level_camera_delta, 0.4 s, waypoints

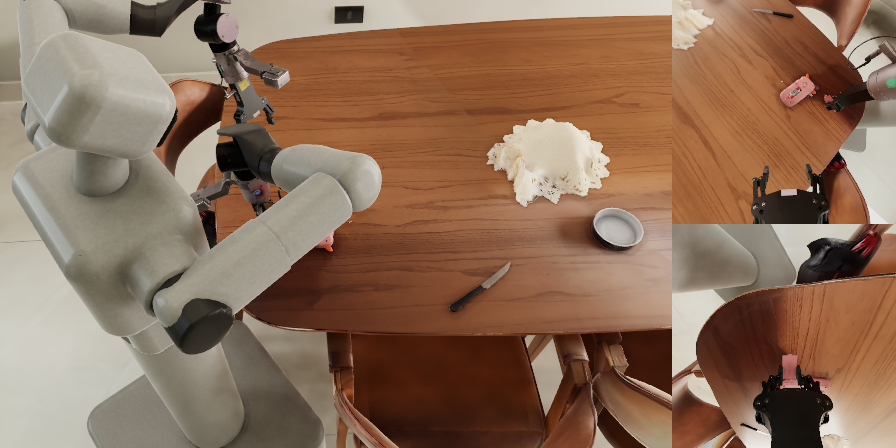R -148 1106 793, 14 99 1, -3 -1 100, 23. L -182 1005 1015, 27 94 -21, -60 0 -80, 70. Camera 1162, 0 81 59, 100 0 0

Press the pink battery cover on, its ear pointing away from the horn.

R533498519499450503490 L500500500500500500501
